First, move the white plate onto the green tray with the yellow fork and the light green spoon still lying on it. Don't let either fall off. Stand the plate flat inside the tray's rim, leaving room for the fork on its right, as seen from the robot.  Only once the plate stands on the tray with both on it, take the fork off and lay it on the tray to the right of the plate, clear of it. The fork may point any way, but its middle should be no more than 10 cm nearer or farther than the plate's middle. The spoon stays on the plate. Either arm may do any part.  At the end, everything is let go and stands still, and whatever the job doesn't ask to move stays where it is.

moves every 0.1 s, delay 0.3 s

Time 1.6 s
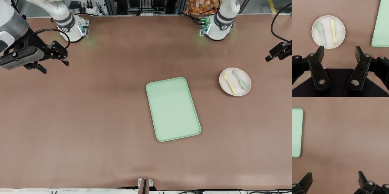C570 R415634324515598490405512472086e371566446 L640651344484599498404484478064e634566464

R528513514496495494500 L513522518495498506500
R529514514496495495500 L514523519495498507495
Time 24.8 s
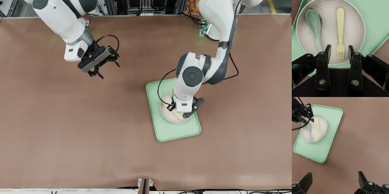C570 R461661334537592483418523448086e377567442 L540709309498600501429500430036e584596411

L500501498
hold
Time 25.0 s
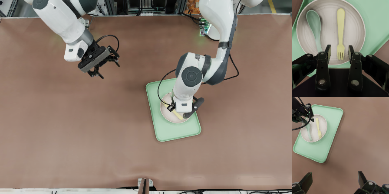C570 R461661334537592483418523448086e377567442 L540709309499600501430500429036e585596411

hold
hold
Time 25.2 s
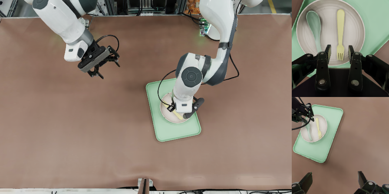C570 R461661334537592483418523448086e377567442 L540709309500600501430500429036e585596410

L500508499
L500515499
L499527498
L498537497
L498543497
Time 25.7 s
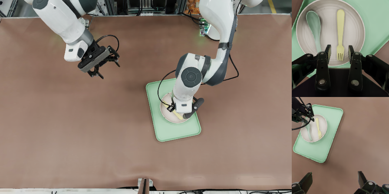C570 R461661334537592483418523448086e377567442 L540709309500600501430500429036e585596410

L497545496
L495540496
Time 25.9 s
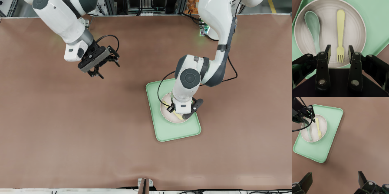C570 R461661334537592483418523448086e377567442 L540713308500600500430501429036e584598409

L494534496
L494524497500500503500
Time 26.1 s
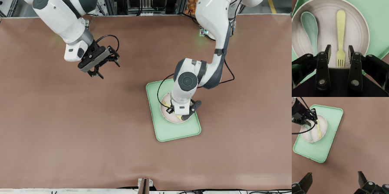C570 R461661334537592483418523448086e377567442 L541720308502600500430501429036e582601408

L494518498500500503500
L495509498500500503500
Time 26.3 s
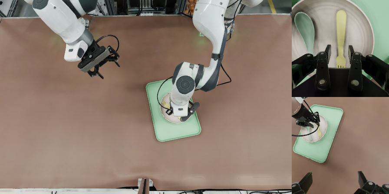C570 R461661334537592483418523448086e377567442 L541725308502600500430502429036e581603406

L495503499501500504500
L495500499501500504464
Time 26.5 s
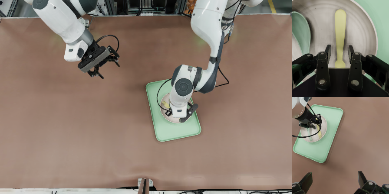C570 R461661334537592483418523448086e377567442 L541731308503600500430502429036e580606405

L496501500501501503464
L496501500501501503466
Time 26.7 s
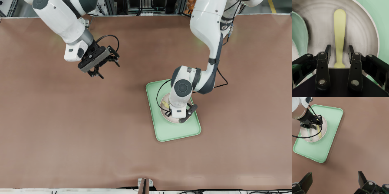C570 R461661334537592483418523448086e377567442 L541732308503600500430502429036e580607404

L496501501501501503482
L496501502501501503487
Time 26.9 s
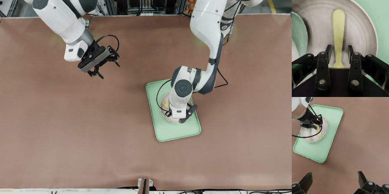C570 R461661334537592483418523448086e377567442 L540732307502600500430501428026e580607404

L497501502501501503487
L497501502501501503487
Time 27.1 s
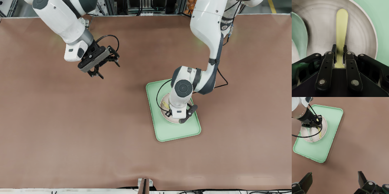C570 R461661334537592483418523448086e377567442 L540732307502600500430501428013e580607404

L497501502501501503490
L497501502501501503490
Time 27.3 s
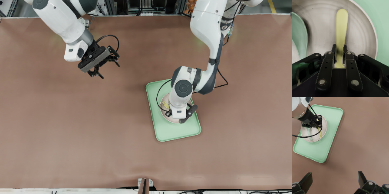C570 R461661334537592483418523448086e377567442 L540732307502600500430501428013e580607404

L497501502501501503490
L498501501
L499493501
L499485501
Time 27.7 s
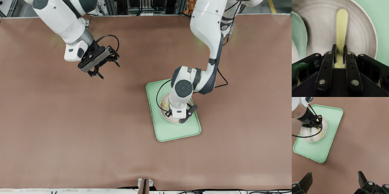C570 R461661334537592483418523448086e377567442 L540732307501600500430501428013e580607404

L500472501
L500460502
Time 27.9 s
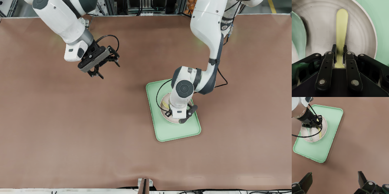C570 R461661334537592483418523448086e377567442 L540732307500600500430500428013e580607404

L503456504
L504457506
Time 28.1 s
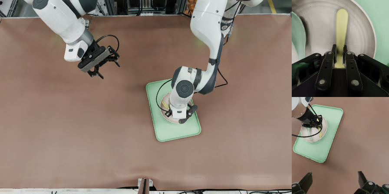C570 R461661334537592483418523448086e377567442 L539731307500600500430500429013e580607404

L506469508
L507481509
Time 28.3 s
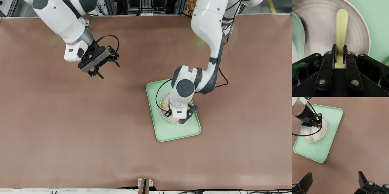C570 R461661334537592483418523448086e377567442 L538727306498600500430499429013e581606404

L508490509501501497490
L508494509501501496490
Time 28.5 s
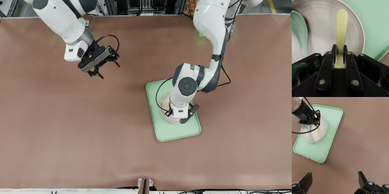C570 R461661334537592483418523448086e377567442 L538723305497600500430498428013e582604405

L508495508501501496490
L508494508500501496490
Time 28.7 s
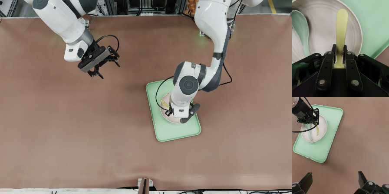C570 R461661334537592483418523448086e377567442 L537720305496600500430497428013e582602406

L509494507500501496490
L509494507500501496490
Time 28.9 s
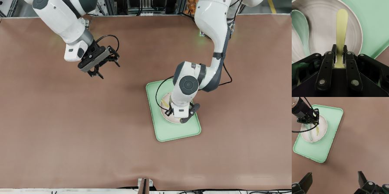C570 R461661334537592483418523448086e377567442 L537720305496600500430498428013e582602406

L509494506500501497490
L510494506500501497490
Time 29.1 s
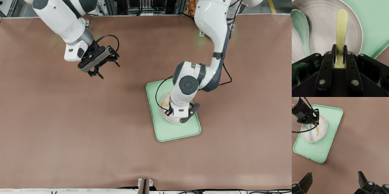C570 R461661334537592483418523448086e377567442 L537720306497600500430498429013e582602406

L510494506500501497490
L510494506500501497490
L509494507500501497490
L509494507500501497490
L508494507500501497490
L508495507500501497490
L507495507500501497490
L507495507
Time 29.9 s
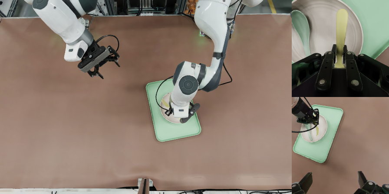C570 R461661334537592483418523448086e377567442 L538720306497600500430498429013e582602406

L507495507
L508495507
L508495507
L506494507
L505494506
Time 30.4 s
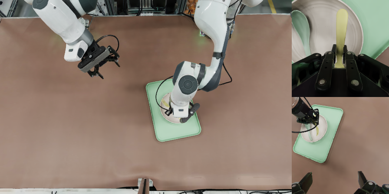C570 R461661334537592483418523448086e377567442 L538720306498600500430498429013e582602406

L505494506
L505495506
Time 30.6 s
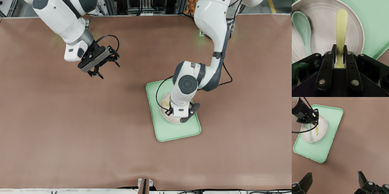C570 R461661334537592483418523448086e377567442 L538720306498600500429499429013e582602406

L505495506
L504495506
L501495508501503499490
L496495511501505499490
L489496515501511499490
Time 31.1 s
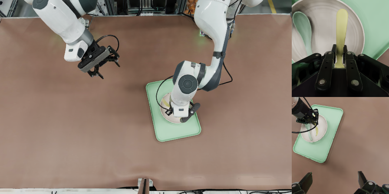C570 R461661334537592483418523448086e377567442 L539719306499600500429499429013e582602407

L483497519501515499490
L477498524501520500490
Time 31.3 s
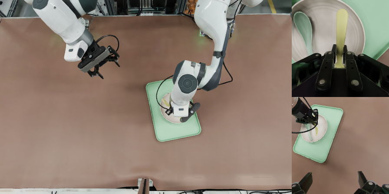C570 R461661334537592483418523448086e377567442 L538719306499600500429499430013e582602407

L472498527501524500490
L471497529500526500490
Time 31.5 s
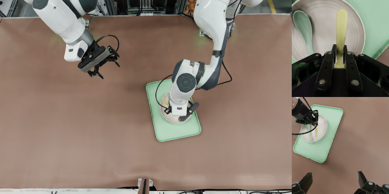C570 R461661334537592483418523448086e377567442 L537719308500600500425500434013e582601408

L470497529500527500490
L469497528500527501490
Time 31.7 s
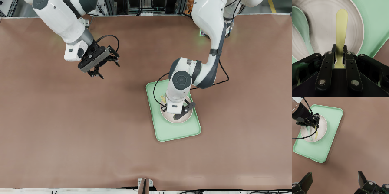C570 R461661334537592483418523448086e377567442 L533719311500600500419500442013e581601409

L469497527500527501490
L470498525499527501490
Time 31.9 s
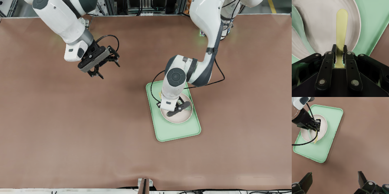C570 R461661334537592483418523448086e377567442 L529719315500600501412501453013e580601410

L470498524499527501490
L475510520499523501490
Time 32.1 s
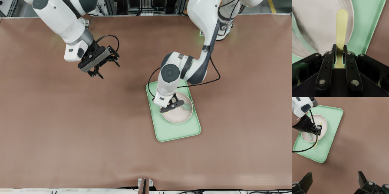C570 R461661334537592483418523448086e377567442 L525719318501600501407501462013e580600411

L479522516499519501490
L487533508499512501490
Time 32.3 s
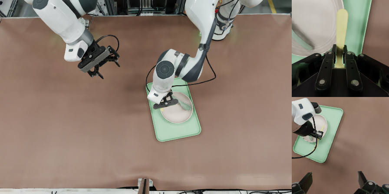C570 R461661334537592483418523448086e377567442 L519719323501600502402501479013e579600412

L494541501499507501490
L497539496498503500490
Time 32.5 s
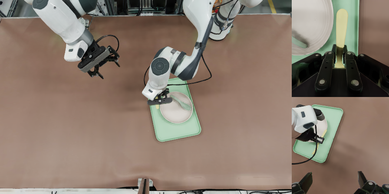C570 R461661334537592483418523448086e377567442 L516719326501600502401501489013e578600413

L497534494
L496522494
